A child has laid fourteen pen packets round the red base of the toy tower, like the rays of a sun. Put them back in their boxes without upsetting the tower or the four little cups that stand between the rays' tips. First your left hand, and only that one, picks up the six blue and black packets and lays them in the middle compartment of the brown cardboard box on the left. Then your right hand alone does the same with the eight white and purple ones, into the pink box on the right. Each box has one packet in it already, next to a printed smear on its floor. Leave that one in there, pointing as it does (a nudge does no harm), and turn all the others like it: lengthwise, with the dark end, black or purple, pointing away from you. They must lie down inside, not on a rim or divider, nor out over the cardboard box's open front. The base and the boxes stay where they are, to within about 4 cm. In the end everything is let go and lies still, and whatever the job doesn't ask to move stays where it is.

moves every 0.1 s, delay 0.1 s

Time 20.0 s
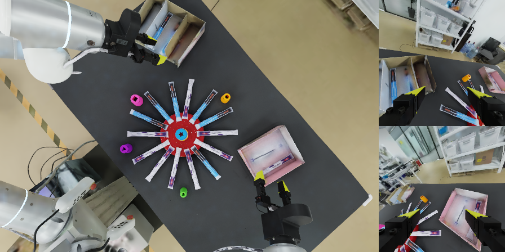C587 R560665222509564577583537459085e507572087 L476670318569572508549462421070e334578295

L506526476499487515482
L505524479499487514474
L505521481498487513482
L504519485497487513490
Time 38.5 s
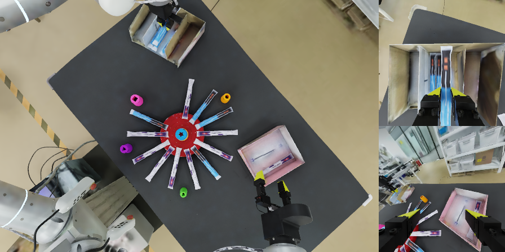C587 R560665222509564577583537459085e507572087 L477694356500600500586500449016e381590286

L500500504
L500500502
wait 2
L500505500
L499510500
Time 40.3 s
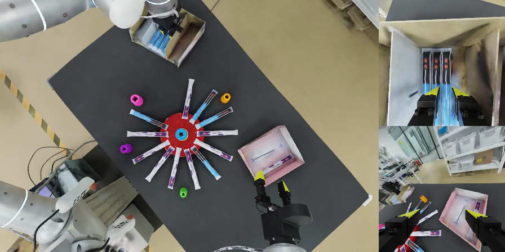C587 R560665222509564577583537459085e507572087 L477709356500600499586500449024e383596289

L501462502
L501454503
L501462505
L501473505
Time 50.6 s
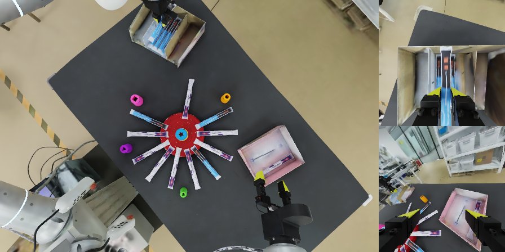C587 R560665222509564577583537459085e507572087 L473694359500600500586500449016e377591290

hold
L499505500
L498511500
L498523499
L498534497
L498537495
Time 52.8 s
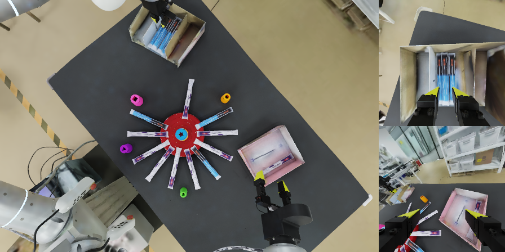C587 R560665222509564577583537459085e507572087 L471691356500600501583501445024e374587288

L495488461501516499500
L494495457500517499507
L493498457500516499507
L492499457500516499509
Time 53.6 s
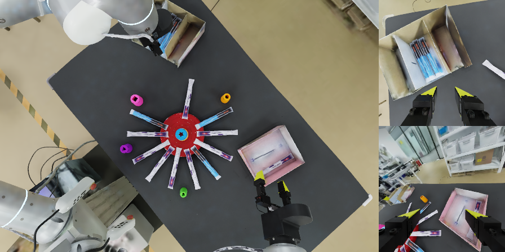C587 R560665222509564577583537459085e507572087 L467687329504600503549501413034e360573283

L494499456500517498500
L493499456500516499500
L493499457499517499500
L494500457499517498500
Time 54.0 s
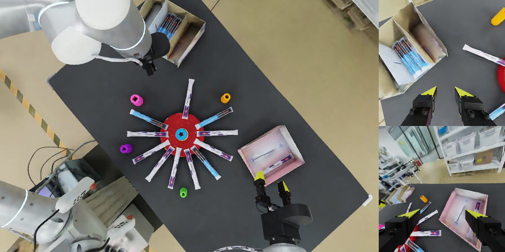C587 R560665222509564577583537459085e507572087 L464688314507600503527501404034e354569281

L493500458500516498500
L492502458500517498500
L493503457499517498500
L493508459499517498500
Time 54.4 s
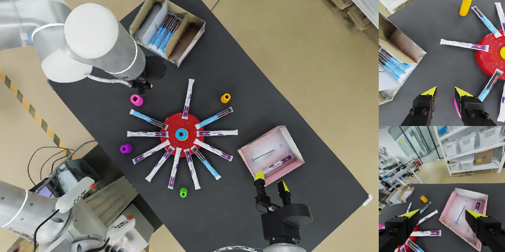C587 R560665222509564577583537459085e507572087 L462688300510599501504501400034e349567281

L493510460499517498500
L492514460499517499500
L492515461499517499500
L495510474499510500500
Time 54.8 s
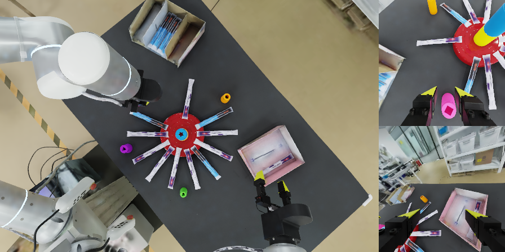C587 R560665222509564577583537459085e507572087 L460693287513599498479501402034e347567281

L495509477499510499500
L497509478499512498500
L495510480499509500500
L496508483499507500500
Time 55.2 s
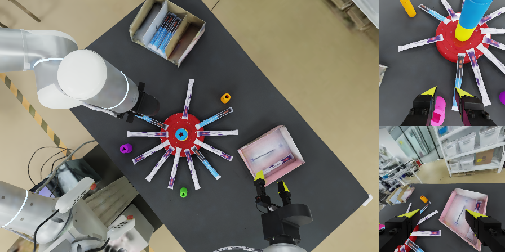C587 R560665222509564577583537459085e507572087 L458697280513599496467500406034e347568283

L498507485499507499500
L498508485499506500500
L498507488
L499506489
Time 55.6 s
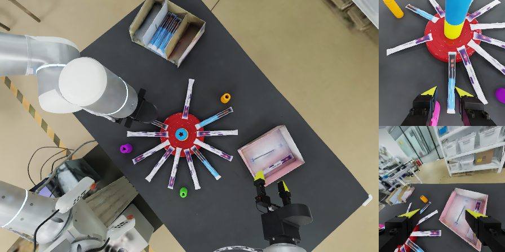C587 R560665222509564577583537459085e507572087 L458699276513599494460500408034e348569284

L499505491
L499505492
L499504493
L499504493
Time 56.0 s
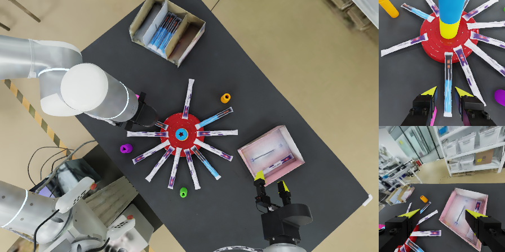C587 R560665222509564577583537459085e507572087 L458700273513599494460500408034e349569284

L499505493
L499504494
L499503496
L499501498
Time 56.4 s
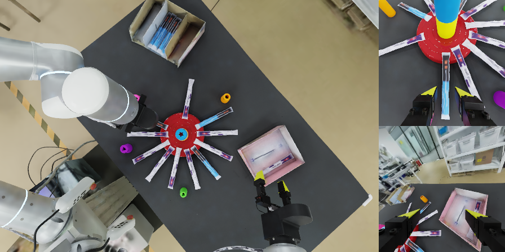C587 R560665222509564577583537459085e507572087 L458702272513599494460500408034e350570283

L499501498
L499500498
hold
hold
hold
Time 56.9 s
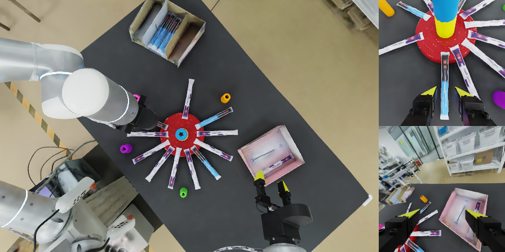C587 R560665222509564577583537459085e507572087 L457702272513599494460500409034e351570284

hold
L501508500
L502516500
L502523499
L502525500
L501520501
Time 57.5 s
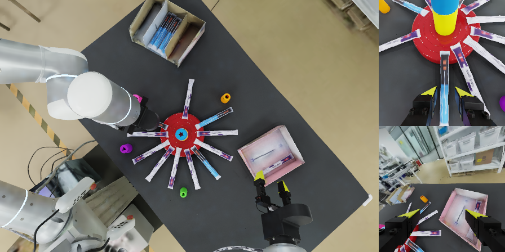C587 R560665222509564577583537459085e507572087 L459708271514599494459500409034e354572285

L500515501
L501508501501500500493
L501504501501500500493
L500501501500500500468
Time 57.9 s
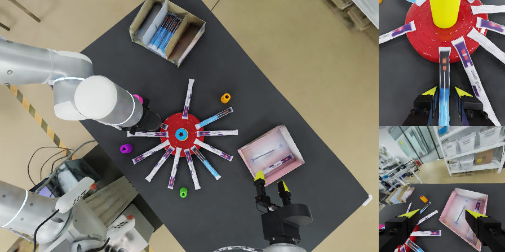C587 R560665222509564577583537459085e507572087 L459712271513599494459500409028e357574286

L501500501500500500472
L501498501500500500484
L501495501500500500484
L501485501500500500484
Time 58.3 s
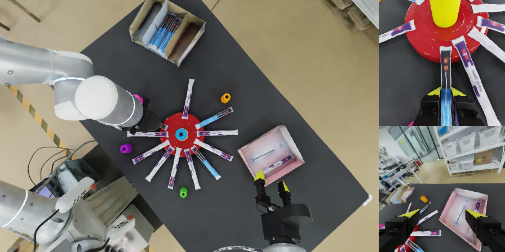C587 R560665222509564577583537459085e507572087 L458712271513599494460500409016e356573285

L501475501
L503460501500497499490
L503451500501494499490
L505450504501489499490
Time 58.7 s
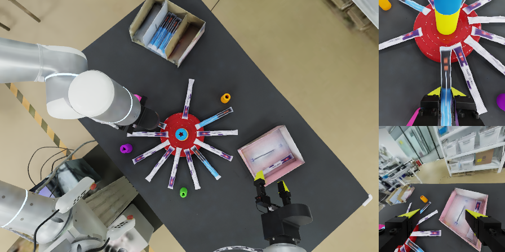C587 R560665222509564577583537459085e507572087 L457700271511599495464499407016e350569283

L507453509501486499490
L508467523501485500490
L509477532501485500490
L509489538501485501490
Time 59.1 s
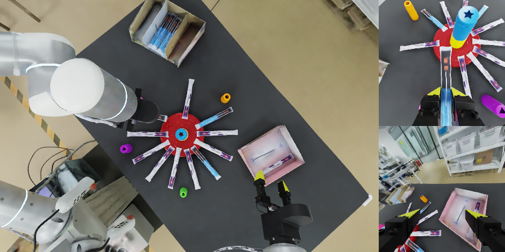C587 R560665222509564577583537459085e507572087 L460687277511599497484499401016e345565279

L509495540501485501490
L510499540501484501490
L508501540501484502490
L508502540501484502490
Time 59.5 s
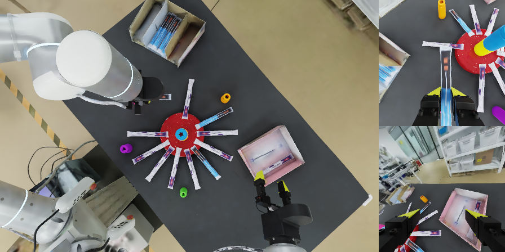C587 R560665222509564577583537459085e507572087 L463686292510600500506500400016e348566279

L509502540500484502490
L509503539500485502490
L509504540500485501490
L509504540500484501490
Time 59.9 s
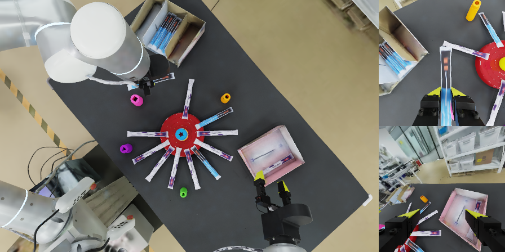C587 R560665222509564577583537459085e507572087 L466686305508600502528500404016e353568280

L508505540500484502490
L508505540500485502490
L509505539500485502490
L508505540500484501490
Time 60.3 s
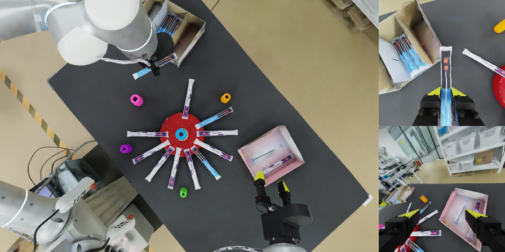C587 R560665222509564577583537459085e507572087 L469688320504600502549499413016e359572282

L509504540500484501490
L508505540500484502490
L509505541500485502490
L509504540500485501490
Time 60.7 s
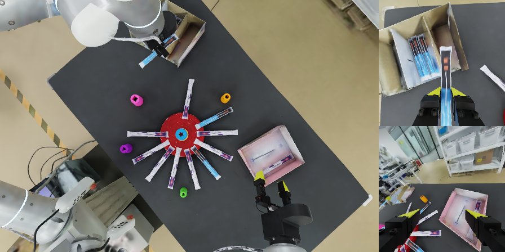C587 R560665222509564577583537459085e507572087 L472689333502600501567500426016e366577284

L509504541500484501490
L505503526500491501490
L505504523500491500490
L506504522500489500490
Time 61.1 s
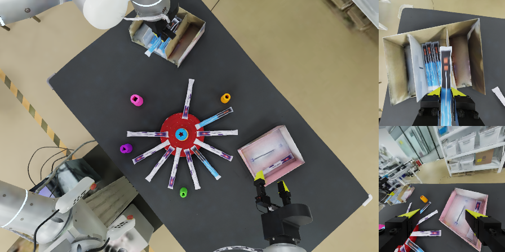C587 R560665222509564577583537459085e507572087 L474690344501600501579500438016e372583286

L504504520500491501490
L503504517500494501490
L504504515500495500490
L503504514500495500490
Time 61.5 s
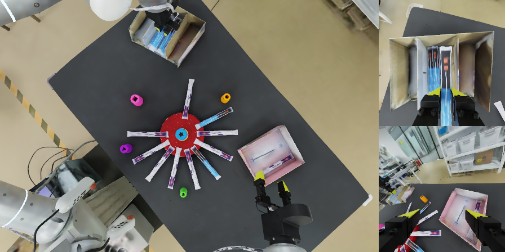C587 R560665222509564577583537459085e507572087 L476691351500600500585500447016e375587288

L501505512500497501490
L502504510
L502503508
L501503506
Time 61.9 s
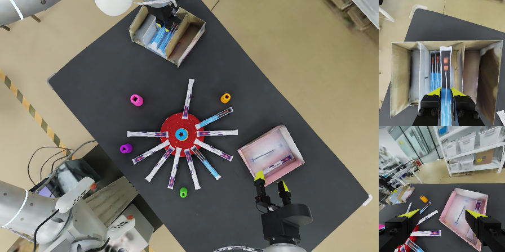C587 R560665222509564577583537459085e507572087 L476693355500600500586501449016e377590289

L501503505
L501503505
L502504505
L501503504
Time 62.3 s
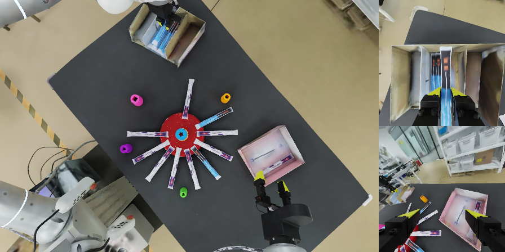C587 R560665222509564577583537459085e507572087 L477693357500600500586501449016e378592290

L501502502
hold
hold
hold
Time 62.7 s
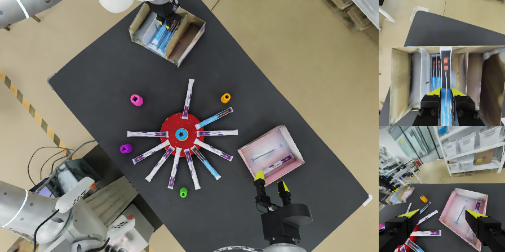C587 R560665222509564577583537459085e507572087 L477694357499600500586501449016e378593290

hold
L500505498
L501510498500502500490
L500521498
L499530498
L498533497
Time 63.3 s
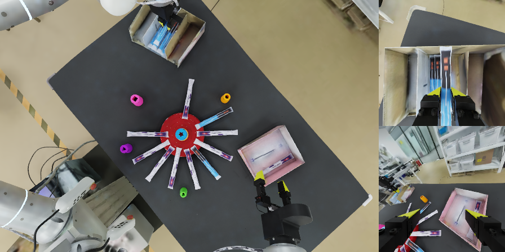C587 R560665222509564577583537459085e507572087 L477699358500600501585500448016e379595291

L498531497
L499522497
L499515498
L499508498500500500514
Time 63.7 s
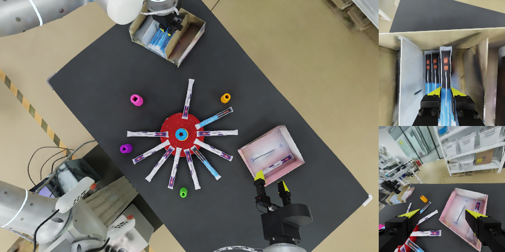C587 R560665222509564577583537459085e507572087 L477708357500600500585501448016e380598292

L500504499500500500507
L500500499500500500505
L500497499
L500487499
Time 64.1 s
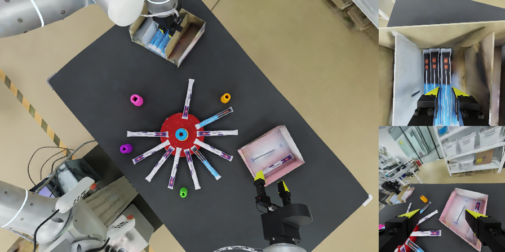C587 R560665222509564577583537459085e507572087 L477709357500600501585501447024e380598292

L500477500
L501465501
L501458503
L501464504
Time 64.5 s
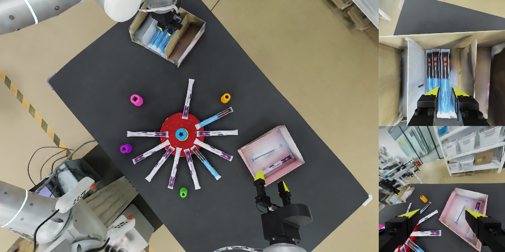C587 R560665222509564577583537459085e507572087 L477699356499600499585501447024e379595291

L501474504
L505480492500501500500
L511480482499502501500
L518482474500504500500
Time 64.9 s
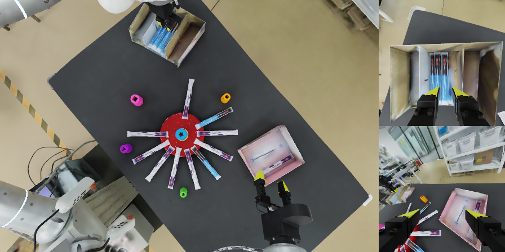C587 R560665222509564577583537459085e507572087 L478691353498600499584501446024e378591289

L522486470500505500500
L520494465499506501507
L520499465498507501507
L520500465498507501509
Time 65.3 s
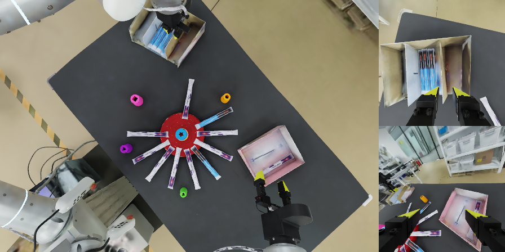C587 R560665222509564577583537459085e507572087 L485687342498600498580501440029e381589285

L520501466499506501505
L521502466499506501500
L521503465499507501500
L521505466499507501500
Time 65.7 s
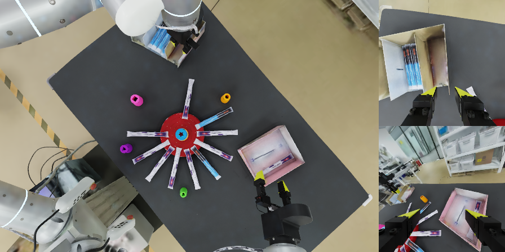C587 R560665222509564577583537459085e507572087 L492688330496600496575501434033e386590281

L520505466499506501500
L520505466499506501500
L520506466499507501500
L521506466499507501500
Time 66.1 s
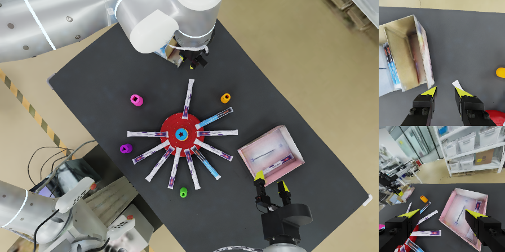C587 R560665222509564577583537459085e507572087 L500690317494600495569501428033e391592277

L520506467499506501500
L520506467499506501500
L520506467499507501500
L521506466499507500500
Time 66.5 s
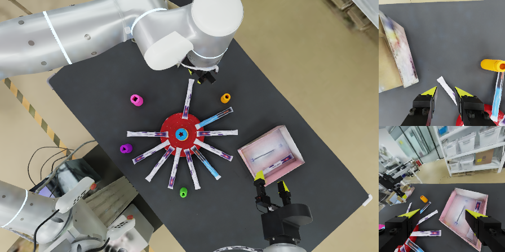C587 R560665222509564577583537459085e507572087 L506693305492599494563501422033e397595273

L521506465499506500500
L521506466499506501500
L521506466499507501500
L522506466499506501500
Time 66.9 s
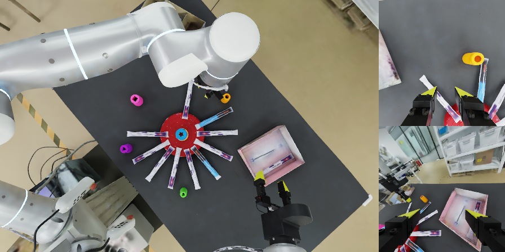C587 R560665222509564577583537459085e507572087 L514696293490599493556500417034e403600269

L521506466499506501500
L514503479500504500500
L512503481500504500500
L512503483500504501500
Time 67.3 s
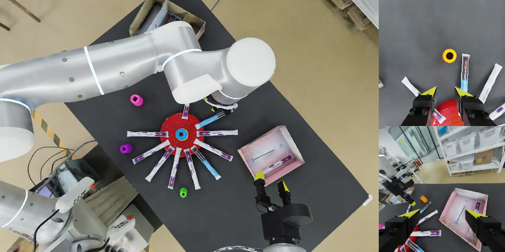C587 R560665222509564577583537459085e507572087 L519697284488599493551500414034e408605264

L511503484500504501500
L510505485500503500500
L508504488499502500500
L507503489
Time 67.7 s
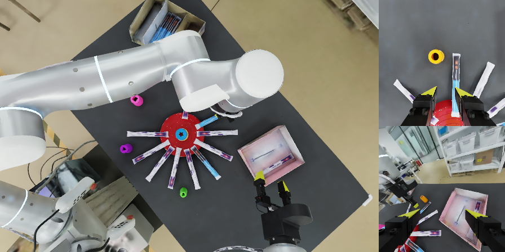C587 R560665222509564577583537459085e507572087 L522699278486599493547500412034e411608261

L506504491
L504504493
L503503494
L503503495
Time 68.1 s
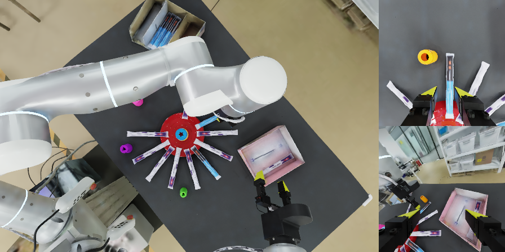C587 R560665222509564577583537459085e507572087 L524700275486599493547500412034e413610260

L503502495
L503503495
L503503495
L503502496
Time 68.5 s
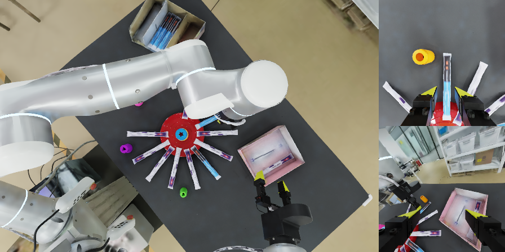C587 R560665222509564577583537459085e507572087 L525702274486599493547500412034e413611259

L502501498
hold
hold
hold
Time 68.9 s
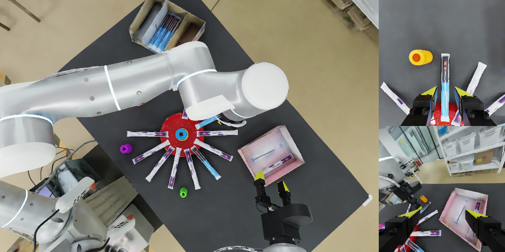C587 R560665222509564577583537459085e507572087 L525702273487599493547500412034e413612259

L498507499
L496515498
L492522497
L491525497
L493519498
